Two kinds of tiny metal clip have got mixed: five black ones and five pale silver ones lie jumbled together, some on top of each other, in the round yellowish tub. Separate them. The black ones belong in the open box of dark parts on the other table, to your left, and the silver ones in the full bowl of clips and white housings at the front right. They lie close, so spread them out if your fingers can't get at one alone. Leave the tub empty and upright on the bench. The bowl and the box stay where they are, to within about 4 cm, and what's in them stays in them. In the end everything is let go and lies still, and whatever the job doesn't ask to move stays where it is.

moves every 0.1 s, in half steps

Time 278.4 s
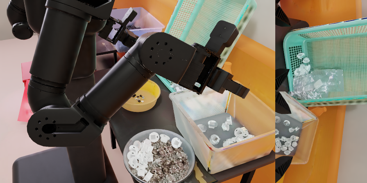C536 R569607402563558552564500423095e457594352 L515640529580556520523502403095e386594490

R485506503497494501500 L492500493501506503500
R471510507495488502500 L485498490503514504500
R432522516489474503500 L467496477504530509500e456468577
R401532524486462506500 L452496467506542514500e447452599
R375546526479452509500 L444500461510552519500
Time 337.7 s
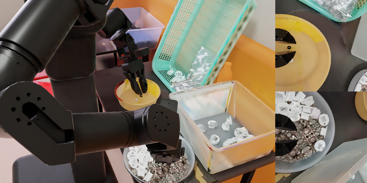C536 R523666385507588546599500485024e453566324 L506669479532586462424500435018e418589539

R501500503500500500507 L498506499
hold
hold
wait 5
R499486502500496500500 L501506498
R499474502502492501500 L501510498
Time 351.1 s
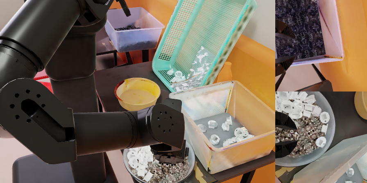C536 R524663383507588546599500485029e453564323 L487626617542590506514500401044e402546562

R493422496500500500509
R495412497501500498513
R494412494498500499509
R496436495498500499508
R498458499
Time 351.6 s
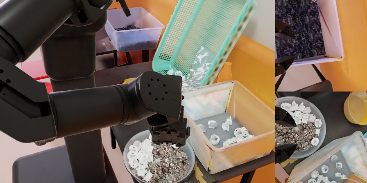C536 R523644382507588546599500485044e447556321 L487626617542590506514500401044e402546562

R497482496
R499494497
hold
hold
hold
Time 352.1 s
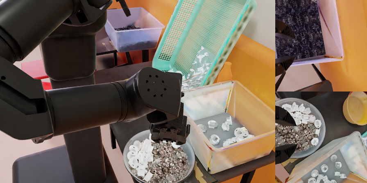C536 R523642382507588546599500485045e446555321 L487626617542590506514500401044e402546562

hold
hold
hold
hold
hold
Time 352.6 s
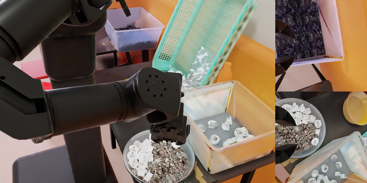C536 R523642382507588546599500485045e446555321 L487626617542590506514500401044e402546562

hold
hold
hold
hold
hold
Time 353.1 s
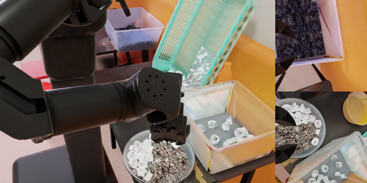C536 R523642382507588546599500485045e446555321 L487626617542590506514500401044e402546562

done
